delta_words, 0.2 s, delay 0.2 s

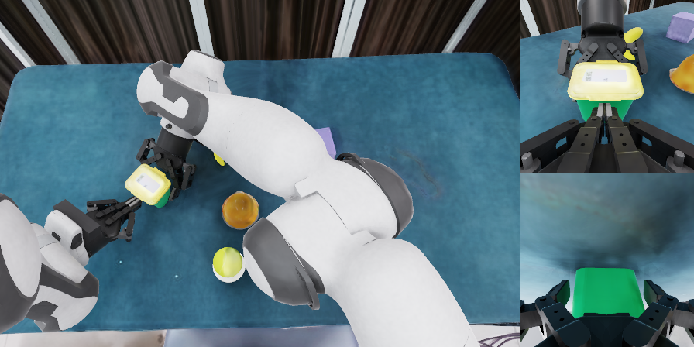R -258 836 326, -42 65 -63, 83 -1 -56, 85. L -293 792 270, 49 50 71, 83 -1 -56, 1. Camera 857, -2 92 40, 100 2 0

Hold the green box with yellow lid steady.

R right 2 up 4 away 2 tipaway 0 open 1 L up 1 tipaway 0 close 1
